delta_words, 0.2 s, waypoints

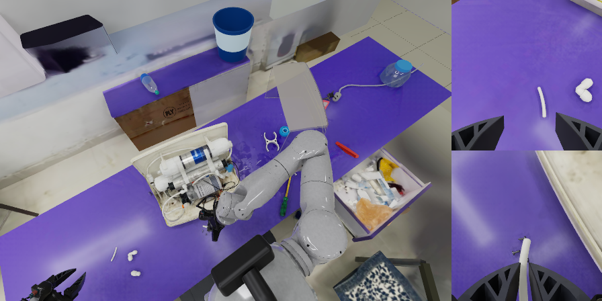R -60 932 139, -39 92 -10, 8 14 99, 7. L -516 876 -29, 22 72 66, 95 -2 -30, 49. Camera 1018, 0 89 46, 100 0 0

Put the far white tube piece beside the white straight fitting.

R left 47 down 1 near 44 ccw 3 tipleft 1 close 7 L right 0 tipaway 0 open 1
